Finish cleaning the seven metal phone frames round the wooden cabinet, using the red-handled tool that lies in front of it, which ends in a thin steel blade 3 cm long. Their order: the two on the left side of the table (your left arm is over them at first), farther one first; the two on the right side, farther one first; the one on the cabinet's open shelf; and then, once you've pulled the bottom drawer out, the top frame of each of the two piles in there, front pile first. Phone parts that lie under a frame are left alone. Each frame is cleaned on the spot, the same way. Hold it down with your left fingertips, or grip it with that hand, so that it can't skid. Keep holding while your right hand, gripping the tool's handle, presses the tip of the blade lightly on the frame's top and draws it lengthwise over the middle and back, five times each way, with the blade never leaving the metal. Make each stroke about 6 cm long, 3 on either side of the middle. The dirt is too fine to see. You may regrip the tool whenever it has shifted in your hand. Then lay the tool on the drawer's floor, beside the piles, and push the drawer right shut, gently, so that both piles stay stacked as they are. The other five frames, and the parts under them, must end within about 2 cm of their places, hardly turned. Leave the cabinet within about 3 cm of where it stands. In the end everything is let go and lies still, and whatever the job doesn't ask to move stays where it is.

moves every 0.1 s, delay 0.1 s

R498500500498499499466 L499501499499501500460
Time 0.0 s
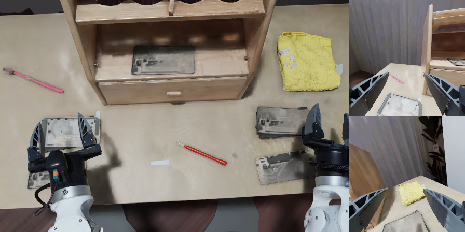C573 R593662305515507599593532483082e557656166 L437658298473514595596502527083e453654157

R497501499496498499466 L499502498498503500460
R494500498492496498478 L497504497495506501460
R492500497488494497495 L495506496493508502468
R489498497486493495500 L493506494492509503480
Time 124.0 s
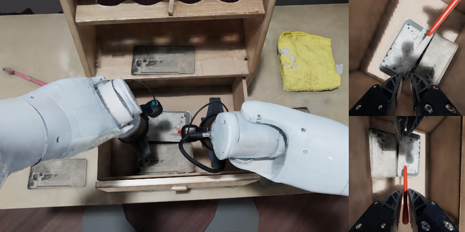C573 R518674294482595525498475597010e599594246 L479685294515599506548498412019e444557252

R494499504504501498491 L499500511503505494500e484506501
R496498505504501498491 L501499511503504493500
R497499503503501498491 L500499509503504495500
R497499503503500498491 L498501507502504496500
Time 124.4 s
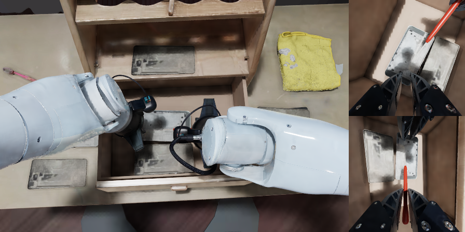C573 R516673295485594529500470595010e595590249 L479685299523597509542498409019e439559252

R498499502 L499500505501502498500
R497500502502500499491 L499500505502502498500
R496499503e492489505 L500500507502503496500
R496499502502501499491e492489505 L498500507502503496500
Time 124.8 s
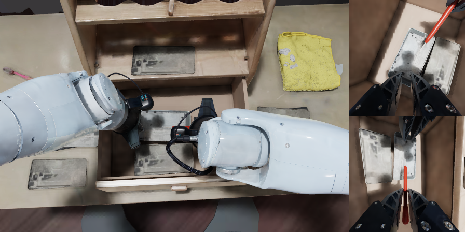C573 R515673296486594532500468595010e593587250 L479685301528595510538499407019e437560252

R498499504 L498500505
hold
hold
hold
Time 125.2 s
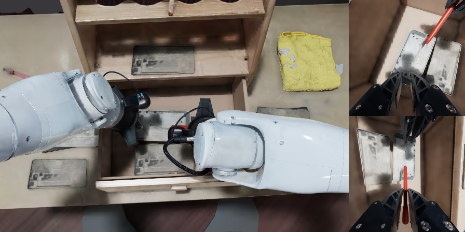C573 R514673296487593533501466594010e591584251 L478685302530595511536500407019e436561253

hold
R500501503501498500491 L500503501500499500500
R500503504502497500491 L500507502
R502504504502497500491 L501509502500498500500
R501504503e493484503 L502508502
R502503503501498499491e491480503 L502507501501498499500
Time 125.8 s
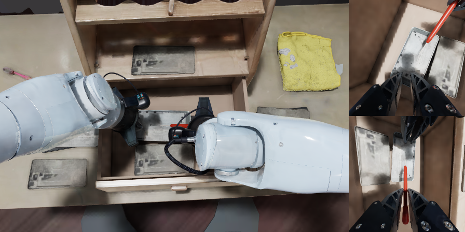C573 R514674297485593535498465594010e591583251 L478687303530595512538499407019e436563253

R503501505502498498491 L502505502
R502503505501498499491 L501505500
R501504505501497500491 L502506500
R501503503e493487502 L501504501
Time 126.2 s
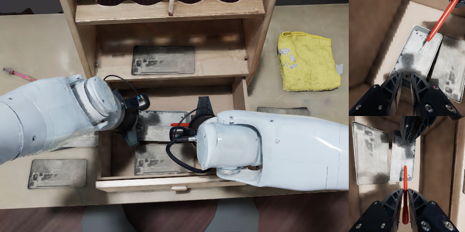C573 R514675299485592536495463593010e589579252 L478690303531594513539500408019e436565254

Re492485502 L501503500
R502499502 L501503499
L500503498
L500503498
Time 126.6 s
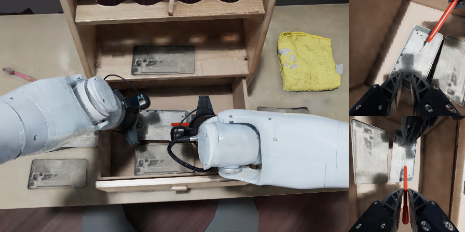C573 R515676299485592536494463593010e587575253 L479690304531594513539500408019e436565254

L500503498
L500503498
L500503497
L500503497
L500503497
L500503497
L500503497
L500503497
L500503497
L500503497
R506503501 L500503497
R512506502500500499491 L500503497
R517506501500502497491 L500503497
R516504500500502496491 L500503497
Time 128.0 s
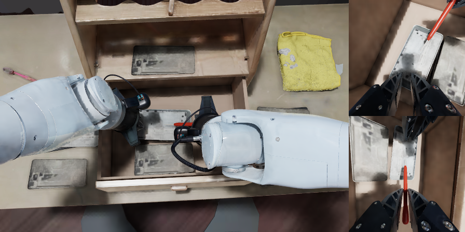C573 R517677300486592536493463593010e587575252 L479690304531594514539500408019e436566254

R516502499500502496491e497488499 L500503497
R516501499500501496491e495485499 L500503497
R498502500501500498491 L500503497
R480503501500499501491 L500503497
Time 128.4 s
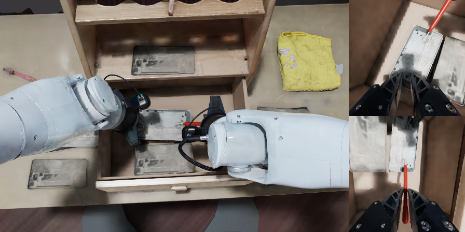C573 R523678300491593537494463593010e586572252 L479690304531594514539500408019e436566254

R470505501500499503491 L500503497
R471504502500499503491 L500503497
R472505502500499503491e477500511 L500503497
R472504503e476498510 L500503497
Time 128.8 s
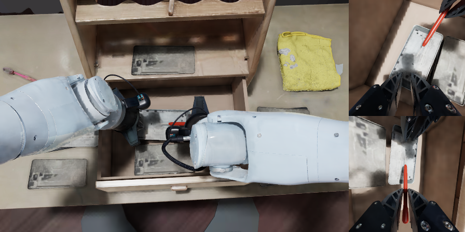C573 R512680301487592537494462593009e581574256 L479690304531594514539500408019e436566254

R496501502501500498491 L500503497
R518499499500501497491 L500503497
R530498497500502496491 L500503497
R531498497500502495491e507485493 L500503497
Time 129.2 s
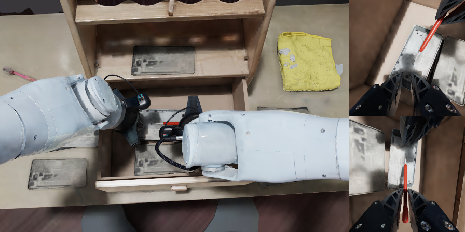C573 R512680301489592537494462592010e577572257 L479690304531594514539500408019e436566254

R529498496499501495491e504483493 L500503497
R530498497500501495491 L500503497
R508500499 L500503497
R485503501500500501491 L500503497
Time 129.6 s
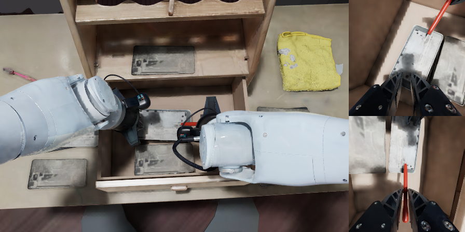C573 R522679300495593537493462592010e579568254 L479690304531594514539500408019e436566254

R471504502500499503491 L500503497
R471504503500499503491e478501509 L500503497
R471504503500499503491e476500509 L500503497
R473504504501499502491 L500503497
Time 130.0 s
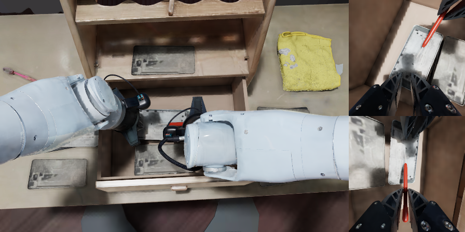C573 R512680301492593537494463593010e574569257 L479690304531594514539500408019e436566254

R496502501500500499491 L500503497
R517500497499501497491 L500503497
R530498497500502495491 L500503497
R531498497500502495491e506486493 L500503497
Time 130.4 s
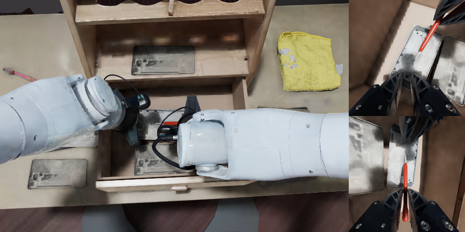C573 R512681301494593537494462592010e571569258 L479690304531594514539500408019e436566254

R530498497500502495491e504484493 L500503497
R531497497500502495491 L500503497
R507500498500500498491 L500503497
R485502501500499501491 L500503497
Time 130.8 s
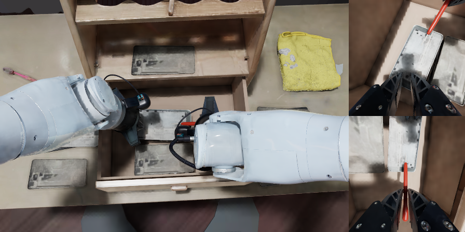C573 R523680301500593538494462592010e573565256 L479690304531594514539500408019e436566254

R472504502500499503491 L500503497
R471505503500499503491e479504508 L500503497
R471505503500499503491e478503507 L500503497
R472504503 L500503497
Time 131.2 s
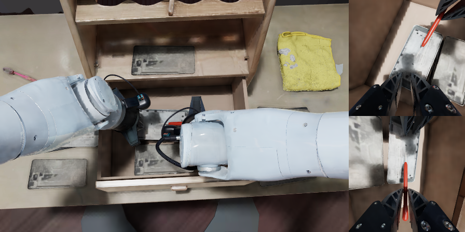C573 R513681301496593537494462592010e568566258 L479690304531594514539500408019e436566254

R495502500500500499491 L500503497
R517499498500501497491 L500503497
R530498497500502495491 L500503497
R531498497500502495491 L500503497
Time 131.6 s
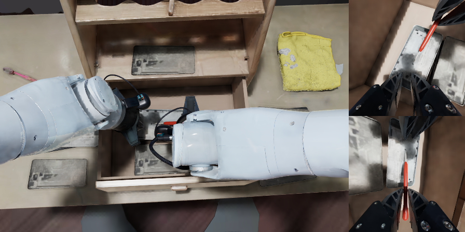C573 R513682302498593538494462592010e565566258 L479690304531594514539500408019e436566254

R530498497499502495491 L500503497
R531498497499502495491e503486494 L500503497
R507500499500500498491e492491498 L500503497
R485502501500499501491 L500503497
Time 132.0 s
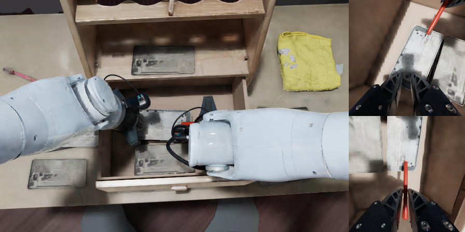C573 R523681301505593537494463593010e567563257 L479690304531594514539500408019e436566254

R472504502500499503491 L500503497
R471504503500499503491 L500503497
R471505502501499503491 L500503497
R471505502501499503491 L500503497
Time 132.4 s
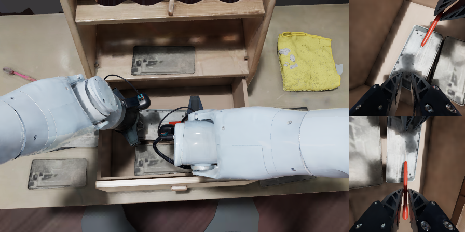C573 R513682302501593538494462592010e562564258 L479690304531594514539500408019e436566254

R494503499500500500491e490499501 L500503497
R517499498499501496491e498491497 L500503497
R531497498500502494491 L500503497
R530497497500502495491 L500503497
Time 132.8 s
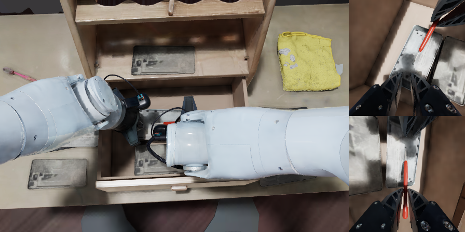C573 R513682302503592538494462592009e559564258 L479690304531594514539500408019e436566254

R531498496499502495491 L500503497
R531498497499502495491 L500503497
R508500499500501498491e494494499 L500503497
R484503501500499501491e484500502 L500503497
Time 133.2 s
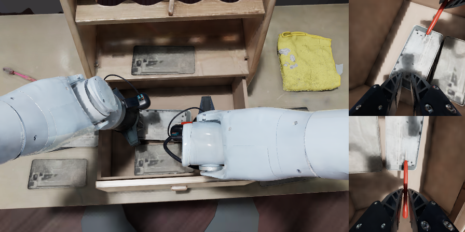C573 R523682302509592537494463593010e561561257 L479690304531594514539500408019e436566254

R471504503501498502491 L500503497
R471504503500499503491 L500503497
R471505502500499503491 L500503497
R471505502500499503491 L500503497
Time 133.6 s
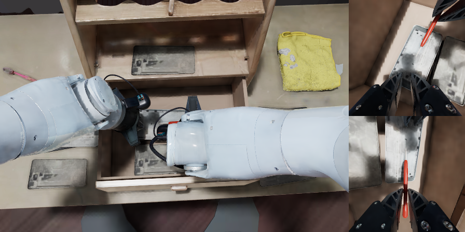C573 R514683302506592538494462592010e556563258 L479690304531594514539500408019e436566254

R494502500500500500491 L500503497
R517499498500501497491 L500503497
R531498497500502495491 L500503497
R531498496499502495491e503488495 L500503497
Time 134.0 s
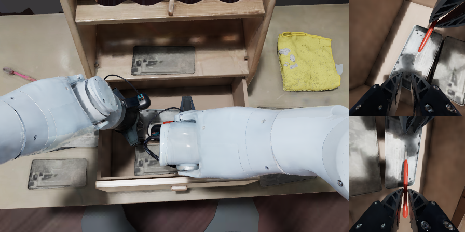C573 R513683303507592538494462592010e554563258 L479690304531594514539500408019e436566254

R532497496499502494491e501487494 L500503497
R532496497500502494491 L500503497
R522498497500501496491 L500503497
R511492498 L500503497
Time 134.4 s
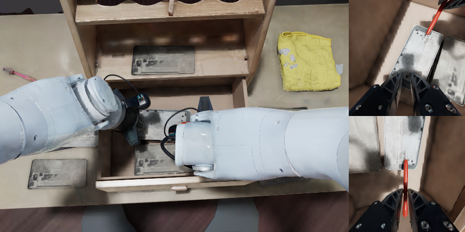C573 R525682302514591538494463593010e556559257 L479690304531594514539500408019e436566254

R503486499 L500503497
R501488500e494487494 L500503497
R500490500e492487494 L500496497
R501489499 L500489497
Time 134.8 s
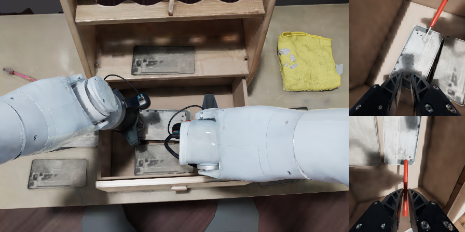C573 R526678302515591538494463593009e556555255 L479690304531594513539500408019e436565254

R501493499 L500487499
R500498499 L500489500
R500500498 L501492499
L501494499
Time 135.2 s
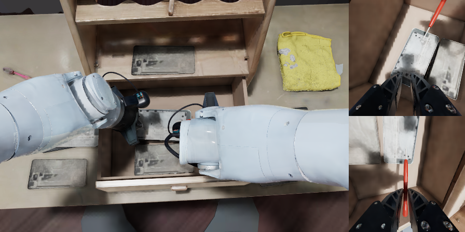C573 R526676302515591538493463592009e555553253 L478686304531594513539500408019e435562253

Re494497499 L501497499
Re494497499 L501499499
hold
hold
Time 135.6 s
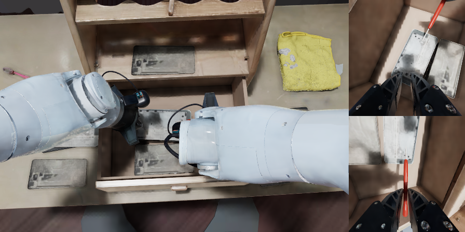C573 R526676302515591538493463593009e554552253 L478685304531594513539500408019e435561252

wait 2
R501501500500503501491 L500493499
R501501500500505501491 L499488498
R502501502502508502491 L497479497500499500500
R501501503503512504491 L496474494499498500500
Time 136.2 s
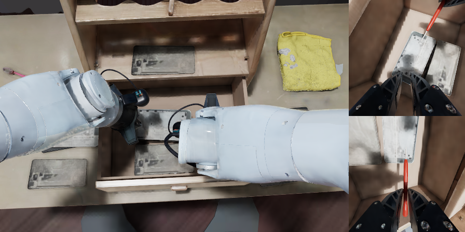C573 R527676301516591537498463593009e554553253 L478682303531594513539500408019e434559251

R502502502502515505491 L495472493500495499500
R502502503502517505491 L494474492500493499500
R503502503503517505491 L493478490499492499500
R502503503503517506491e500504502 L492481490499491499500e480489485
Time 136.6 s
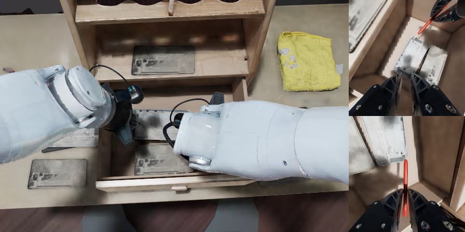C573 R528677302519591536521460589009e556555255 L477671300531594515546498411019e430551245

R502503503503517506491e500504502 L492485489499490499500e479493486
R504502504503517505491 L496487489499490497500
R503502503503518505491 L497490491499491498500
R503502504503518505491 L495492492499492499500
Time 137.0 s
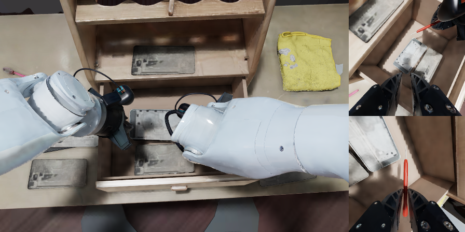C573 R529678302520592535546460579009e557557256 L474665296531593518559496419019e423547239

R502504503503516505491 L495493493499493499500
R503505503503515505491 L495494494499493499500
R502511502502512504491 L496496496499495500500
R501516503502509503491 L497498497
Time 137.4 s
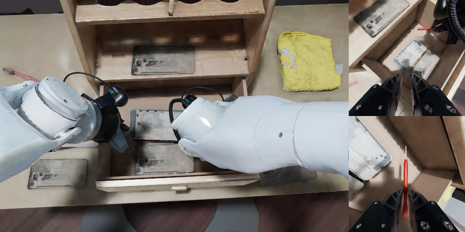C573 R530680303521592533565461565009e558560257 L473662293531593519566493425019e421545236

R501524501501505501492 L497499498500498500500
R501526500e500524509 L497500498
R501520500e502520506 L498500499
R500516500
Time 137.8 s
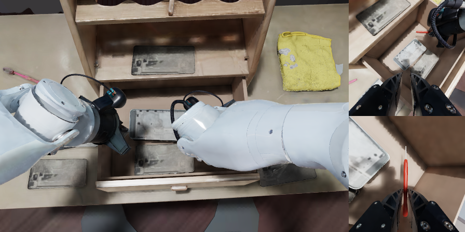C573 R531688303522592533569461561009e557567260 L473661292531593520568493427019e420545235

R500514502 L498500500500499500500
R500514501 L498500500
R500511500 L498500500
R500507500
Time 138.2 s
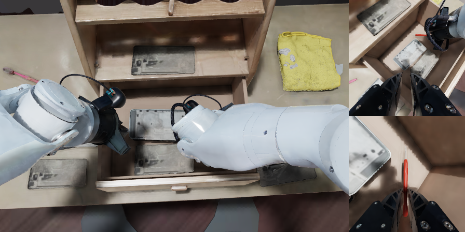C573 R531694303522592533570462561009e557572261 L472661292531593520568493427019e420545235

R500506501
R500507502 L499500499500499500500
R500508501
R500506501
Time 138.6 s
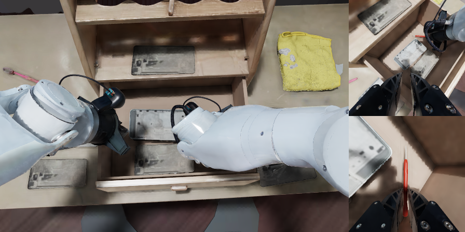C573 R531696303522592533570462561009e557574262 L472661292531593520569493428019e420545234

R499504501
R499503501
R500502501
hold
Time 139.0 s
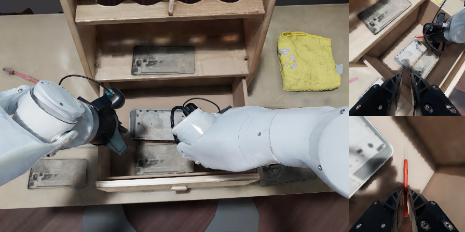C573 R531698303522592533570462561009e556575262 L472661292531593520569493428019e419545234

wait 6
R499500500500500500514 L502499497499497500500
R499500500500500500510 L505499494499496499500
R500500500500500500508 L512499488499493499500
L518498484499490498500
